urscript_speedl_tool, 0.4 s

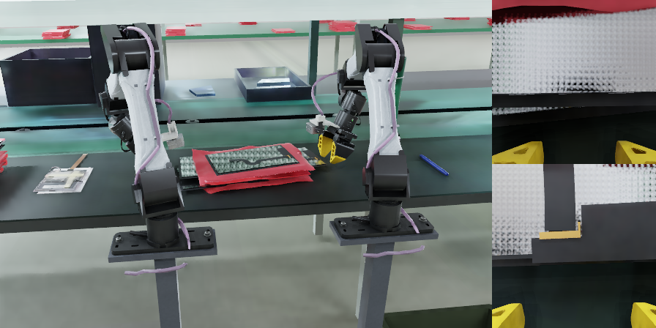R 236 502 1219, -39 91 -16, -30 4 95, 56. L -207 504 1100, 58 81 7, 17 -4 -99, 38. Camera 522, 0 40 92, 100 0 0

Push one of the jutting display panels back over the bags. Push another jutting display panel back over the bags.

speedl(in_tool([-0.010, 0.001, 0.022, 0.00, 0.00, -0.02]), a=5) # right
rq_move(107) # right
speedl(in_tool([-0.014, 0.001, 0.018, 0.00, -0.01, 0.00]), a=5) # left
rq_move(153) # left
